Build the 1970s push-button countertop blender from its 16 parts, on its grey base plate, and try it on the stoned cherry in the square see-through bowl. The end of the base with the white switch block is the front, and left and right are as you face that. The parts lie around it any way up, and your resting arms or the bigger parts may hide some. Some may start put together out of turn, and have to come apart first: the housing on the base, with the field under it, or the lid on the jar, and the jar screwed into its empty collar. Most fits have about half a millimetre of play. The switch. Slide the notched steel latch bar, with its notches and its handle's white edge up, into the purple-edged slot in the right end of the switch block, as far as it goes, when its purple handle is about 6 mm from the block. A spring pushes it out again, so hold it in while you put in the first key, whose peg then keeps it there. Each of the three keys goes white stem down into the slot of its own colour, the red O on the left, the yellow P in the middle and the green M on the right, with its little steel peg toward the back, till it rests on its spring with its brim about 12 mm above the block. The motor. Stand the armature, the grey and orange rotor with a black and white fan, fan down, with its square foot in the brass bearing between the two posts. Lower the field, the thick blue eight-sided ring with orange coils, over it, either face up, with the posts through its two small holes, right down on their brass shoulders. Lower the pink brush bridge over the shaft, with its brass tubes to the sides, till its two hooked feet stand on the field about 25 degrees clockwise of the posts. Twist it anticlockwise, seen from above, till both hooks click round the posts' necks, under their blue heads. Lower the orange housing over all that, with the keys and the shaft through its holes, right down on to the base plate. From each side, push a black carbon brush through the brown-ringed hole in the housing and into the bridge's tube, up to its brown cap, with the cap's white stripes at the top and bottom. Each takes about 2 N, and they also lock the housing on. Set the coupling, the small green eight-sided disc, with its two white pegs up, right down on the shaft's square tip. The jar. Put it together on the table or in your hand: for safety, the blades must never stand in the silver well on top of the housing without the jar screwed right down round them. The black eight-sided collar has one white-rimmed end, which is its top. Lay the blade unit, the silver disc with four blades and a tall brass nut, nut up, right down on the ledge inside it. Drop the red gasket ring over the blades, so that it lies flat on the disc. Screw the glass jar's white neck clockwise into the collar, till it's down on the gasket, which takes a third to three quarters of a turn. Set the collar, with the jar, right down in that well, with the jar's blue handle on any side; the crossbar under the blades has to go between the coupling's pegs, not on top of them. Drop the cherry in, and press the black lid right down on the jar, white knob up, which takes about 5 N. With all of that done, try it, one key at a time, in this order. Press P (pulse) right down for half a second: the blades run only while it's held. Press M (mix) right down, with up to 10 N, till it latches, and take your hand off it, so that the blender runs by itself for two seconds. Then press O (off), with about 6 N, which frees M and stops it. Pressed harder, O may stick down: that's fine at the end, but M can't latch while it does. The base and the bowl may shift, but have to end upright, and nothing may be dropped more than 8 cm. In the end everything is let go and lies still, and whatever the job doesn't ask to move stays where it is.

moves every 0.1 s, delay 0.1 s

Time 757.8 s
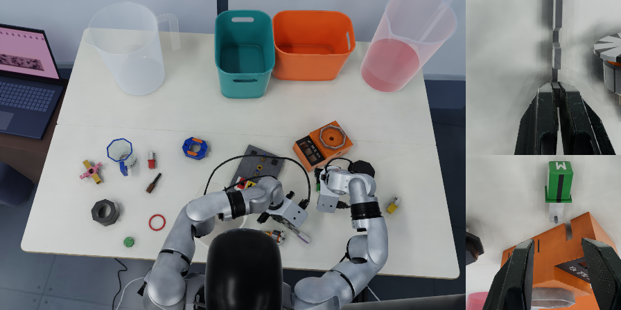C566 R570736342508590543401501517035e578694283 L540747311527594478439499421004e487695301

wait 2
R500508502500501501500 L500501500
R500515504500503501500
R503519505500504500500 L500501501
R505516503499503499500
R505513503
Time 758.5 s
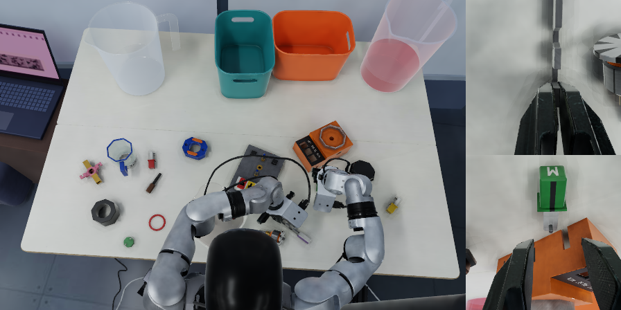C566 R569740344507590543402499519035e577696284 L540747311527594478439499421004e487695301

R505511502
R504510503
R503508503
R503508503
R503508503
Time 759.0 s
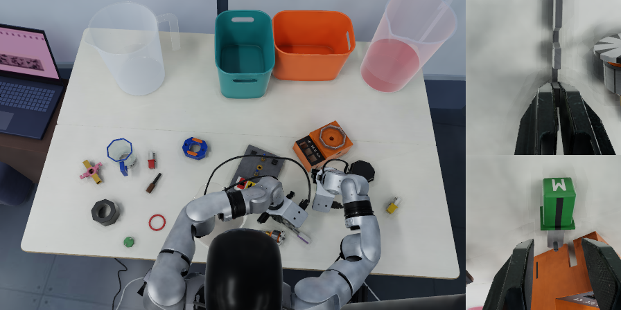C566 R570745345508590542402499520035e575697285 L540747311527594478439499421004e487695301

R503506502
R503503501
R502501501
R502501500500500499465
R502501500500500499465
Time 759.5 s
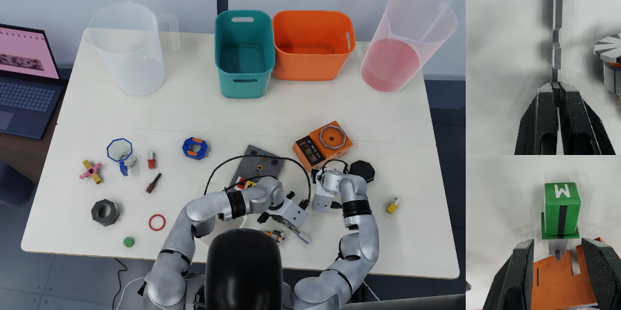C566 R570746345508590542402499520028e575697285 L540747311527594478439499421004e487695301

R502500500500500499479
R502500500500500499489
R502501500500500499489
R501500500500500499489
R501500499
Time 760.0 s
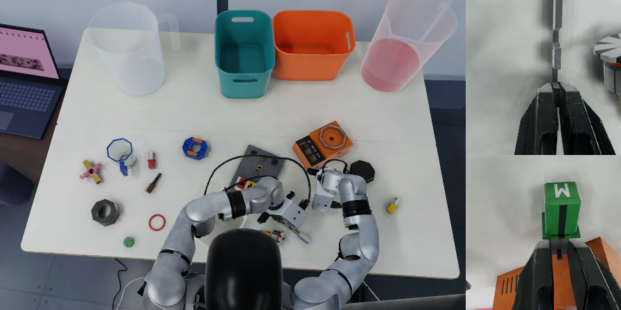C566 R570746345508590543402500520011e575697285 L540747311527594478439499421004e487695301

hold
hold
hold
hold
L500501500500499500514
L499501500500499500510
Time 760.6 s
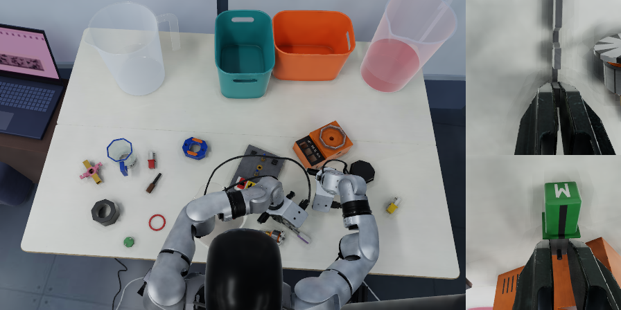C566 R570746345509590543402501520011e575697285 L540747311527594478439499421005e487695301

L499501500499500500507
L500499500
hold
hold
hold
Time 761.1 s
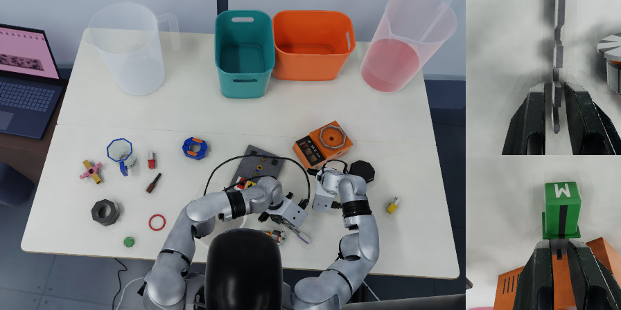C566 R570746345509590543402501520011e575697285 L540747311527594478439499421013e487694301

hold
L498484502
L495470504501500499500
L495466503
L498479499502501498500
L500491499505502498500
L500497501508503498500
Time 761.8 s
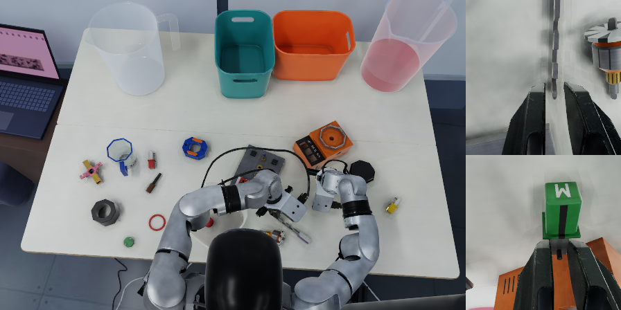C566 R570746345509590543402500520011e575697285 L538738313527594480439501421013e484690303

L499500503509503498500
L498502503510503499500
L498503502511504499500
L498502501512505499500
L498502501512506499500
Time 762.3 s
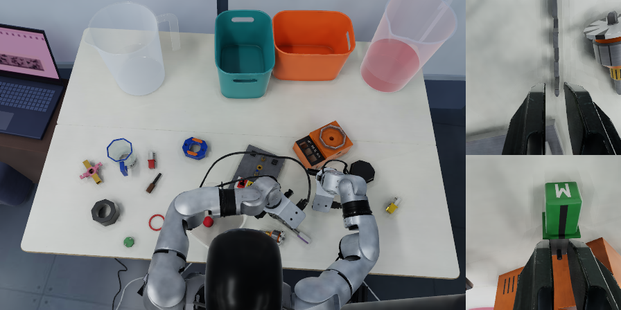C566 R570746345509590543402500520011e575697285 L538738313529595491434513426013e481690304

R500488500 L498500500512508500500
R500476500 L498500500512509500500
R491469497498502506490 L498498499512510501505
R482469494495504512490 L498496499513511501505
R475476490493505518490 L498495498513513501500
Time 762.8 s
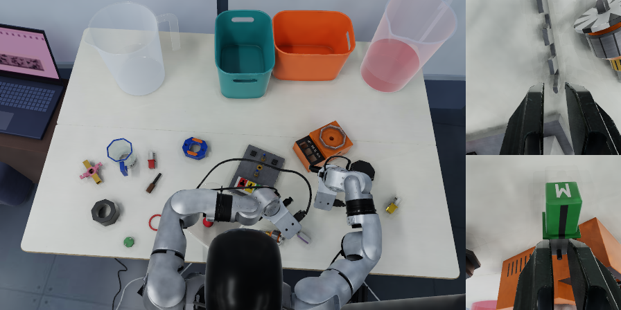C566 R569739344507591541402498522011e576695285 L537738312528596503425524439016e479689304

R473482488491506521490 L497494498513514501500
R471488487490507522490 L497493496513516502500
R470490488490508522490 L497492495514517502500
R471491489490508521490 L497491494513519502505
R473494488489508521490 L496491494513519502505
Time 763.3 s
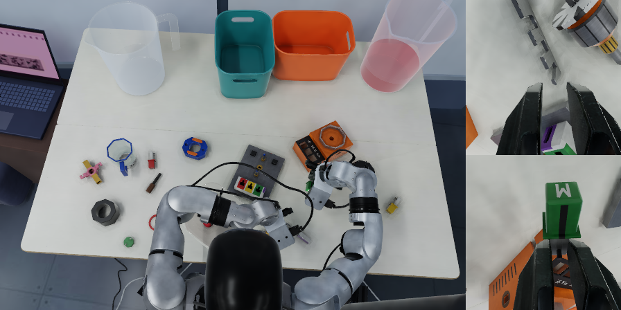C566 R559733339485594529410475534011e575694286 L535735310528595515412531463018e477685305

R473495487488507520490 L496490494512520503505
R473497487487507520490e503496498 L496490494512520503500
R473497487486507519490e504494499 L495490494512521503500
R475498487485508518490 L495491494512521504500
R474498487484507518490 L495491494512521504500
